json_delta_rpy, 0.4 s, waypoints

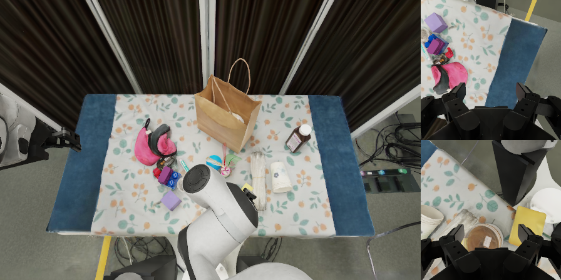R 255 -123 116, -15 -38 -91, -67 72 -19, 85. L 398 379 310, 0 0 -100, -27 96 0, 80. Camera 195 -40 882, 39 2 -92, 1 -100 -2

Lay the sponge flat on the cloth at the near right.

{"right": {"position": {"x": -44.9, "y": 38.2, "z": -8.8}, "rotation": {"roll": 7.9, "pitch": -2.9, "yaw": -12.3}}, "left": {"position": {"x": 0.2, "y": 0.1, "z": -0.1}, "rotation": {"roll": 0.0, "pitch": -0.1, "yaw": 0.0}}}
